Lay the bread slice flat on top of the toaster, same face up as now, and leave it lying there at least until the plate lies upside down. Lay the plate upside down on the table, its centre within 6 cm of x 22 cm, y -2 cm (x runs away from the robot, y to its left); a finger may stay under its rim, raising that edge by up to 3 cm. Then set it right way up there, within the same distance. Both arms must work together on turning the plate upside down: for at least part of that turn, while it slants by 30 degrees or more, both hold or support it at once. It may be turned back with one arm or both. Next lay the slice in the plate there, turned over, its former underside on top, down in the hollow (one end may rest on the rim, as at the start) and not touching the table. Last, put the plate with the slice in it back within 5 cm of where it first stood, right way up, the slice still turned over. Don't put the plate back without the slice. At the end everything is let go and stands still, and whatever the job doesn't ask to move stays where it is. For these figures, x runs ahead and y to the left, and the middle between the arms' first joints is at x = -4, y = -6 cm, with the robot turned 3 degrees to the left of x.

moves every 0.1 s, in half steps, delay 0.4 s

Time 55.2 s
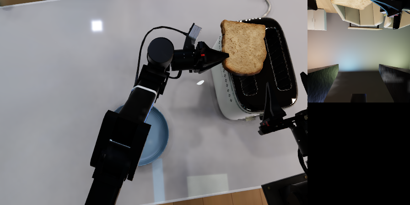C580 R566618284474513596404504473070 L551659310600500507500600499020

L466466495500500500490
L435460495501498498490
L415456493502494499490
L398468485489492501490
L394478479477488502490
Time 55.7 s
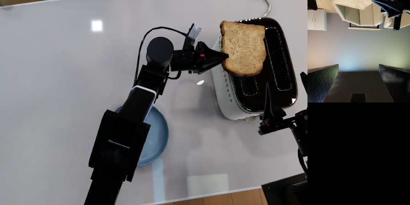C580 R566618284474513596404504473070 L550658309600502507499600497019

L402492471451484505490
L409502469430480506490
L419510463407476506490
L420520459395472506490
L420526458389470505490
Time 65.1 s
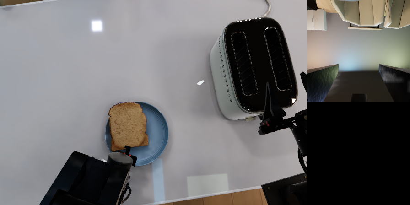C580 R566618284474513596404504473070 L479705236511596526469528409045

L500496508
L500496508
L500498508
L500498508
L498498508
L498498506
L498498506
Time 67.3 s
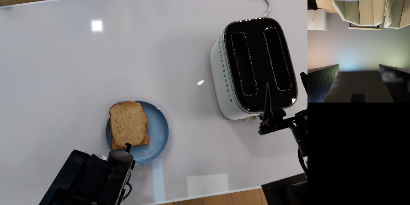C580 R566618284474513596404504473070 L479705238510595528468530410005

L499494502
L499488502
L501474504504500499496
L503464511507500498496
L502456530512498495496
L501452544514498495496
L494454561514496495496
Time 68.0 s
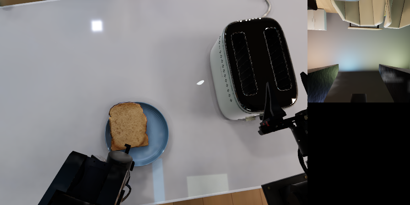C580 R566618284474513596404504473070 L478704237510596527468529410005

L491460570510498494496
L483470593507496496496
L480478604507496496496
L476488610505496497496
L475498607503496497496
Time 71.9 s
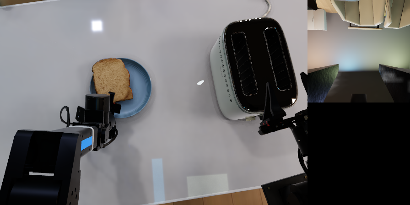C580 R566618284474513596404504473070 L467705276508595530476531408034

L493402465517500498500
L493386459532500496500
L493380450543500495500
L492394444545500496500
L495408449542500497500
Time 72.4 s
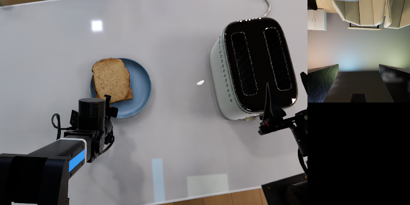C580 R566618284474513596404504473070 L467695272508594532477534409034

L496438462532500498500
L497458472523500498500
L497478487511500499500
L499490498
hold
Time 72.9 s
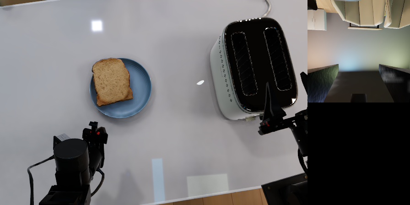C580 R566618284474513596404504473070 L465668259511579561479562424034

hold
hold
hold
hold
hold
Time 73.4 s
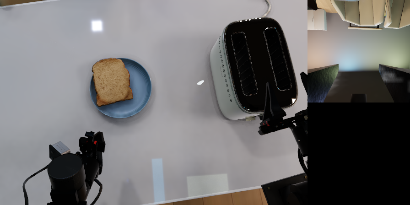C580 R566618284474513596404504473070 L465665256512574566479567429034

hold
hold
hold
hold
hold
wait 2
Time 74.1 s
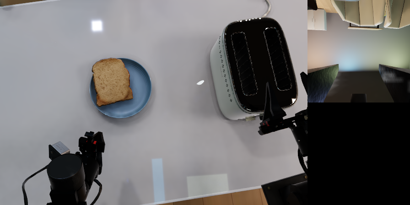C580 R566618284474513596404504473070 L465664256512574566479567429034

hold
hold
hold
hold
hold
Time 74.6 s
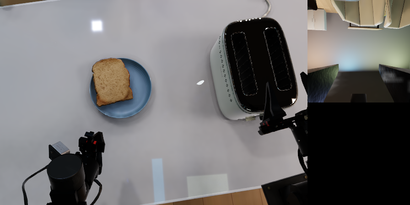C580 R566618284474513596404504473070 L465664256512574566479567429034

done
